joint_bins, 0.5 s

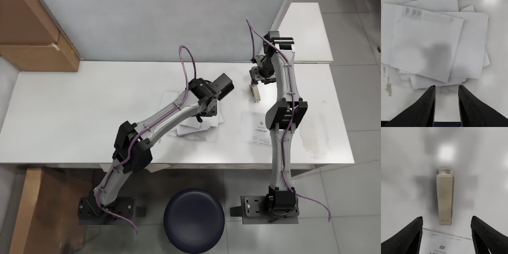R joints 0 159 164 -94 -1 -11, 511 -309 83, 2 1 -100, 18 -98 -1, 53. L joints -50 134 130 -75 -14 -48, 349 -44 151, 30 2 -96, -1 -100 -2, 26. Camera -28 8 952, 36 -2 -93, -1 -100 1

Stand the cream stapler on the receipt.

128 128 128 127 128 129 152 128 127 127 129 128 128 74
